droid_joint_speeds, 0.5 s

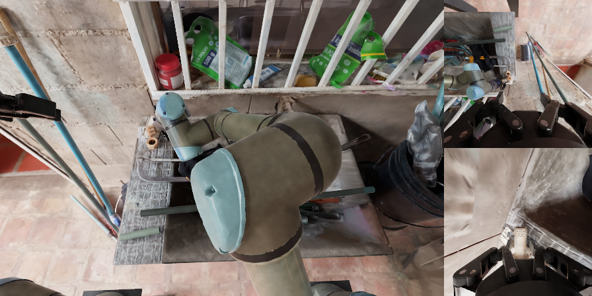R joints 118 -46 89 -165 -85 -86, 634 216 34, 42 32 -85, -78 -36 -51, 48. L joints 72 -126 113 -104 -83 -15, 376 352 414, 47 -1 -88, 1 100 -1, 88. Camera 80 -1 757, 53 -3 -85, -3 -100 1

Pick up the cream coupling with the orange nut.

[0.00, 0.00, 0.00, 0.00, 0.00, 0.00, 0.49, 0.00, 0.00, 0.00, 0.00, 0.00, 0.00, 0.00]
